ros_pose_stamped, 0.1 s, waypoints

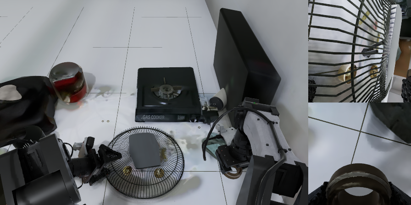R 219 -223 98, -1 0 -100, 33 -95 0, 60. L 226 158 57, 46 -72 -52, 19 -50 85, 93. Camera -146 -12 745, 70 5 -72, 8 -100 0
right_pose: {position: {x: 0.2193, y: -0.2235, z: 0.0983}, orientation: {x: 0.986, y: 0.165, z: -0.003, w: 0.002}}
right_gripper: {position: 0.0598}
left_pose: {position: {x: 0.2257, y: 0.1576, z: 0.0573}, orientation: {x: 0.850, y: 0.199, z: 0.162, w: 0.461}}
left_gripper: {position: 0.0933}

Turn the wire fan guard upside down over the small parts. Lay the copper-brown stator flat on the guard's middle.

right_pose: {position: {x: 0.2253, y: -0.1864, z: 0.1049}, orientation: {x: 0.984, y: 0.176, z: -0.004, w: 0.002}}
right_gripper: {position: 0.0486}
left_pose: {position: {x: 0.2054, y: 0.1605, z: 0.0575}, orientation: {x: 0.855, y: 0.219, z: 0.114, w: 0.456}}
left_gripper: {position: 0.0940}
